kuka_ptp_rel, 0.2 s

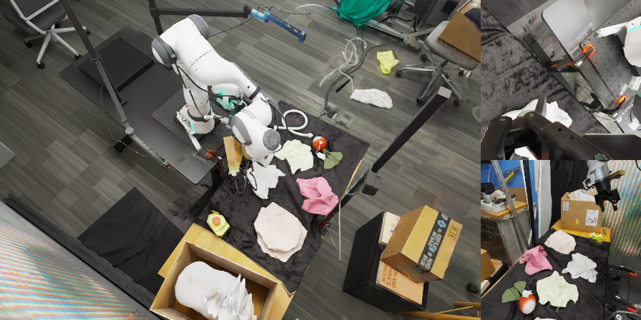R joints 50 -10 -62 -120 -13 88 -63, 376 -133 340, -46 -1 -89, -74 56 38, 88. Camera 800 -582 1508, -30 34 -89, 75 67 0

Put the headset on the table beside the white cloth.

PTP_REL {A1 0.48, A2 -0.03, A3 -0.44, A4 0.05, A5 -0.07, A6 0.02, A7 0.09}
GRIP(88.2)
